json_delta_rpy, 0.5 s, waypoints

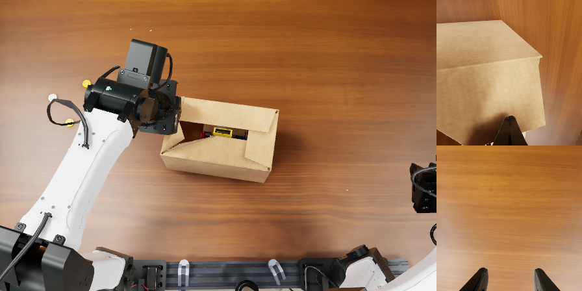R 199 -374 191, 77 2 -64, 1 -100 -1, 35. L 335 122 185, 33 -27 -91, 92 -12 37, 0. Camera 29 37 896, 30 -1 -95, -1 -100 0

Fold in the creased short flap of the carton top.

{"right": {"position": {"x": 0.0, "y": -0.2, "z": 0.0}, "grip": 0.39}, "left": {"position": {"x": -8.3, "y": -14.4, "z": -31.8}, "rotation": {"roll": 0.8, "pitch": 1.7, "yaw": 1.8}}}
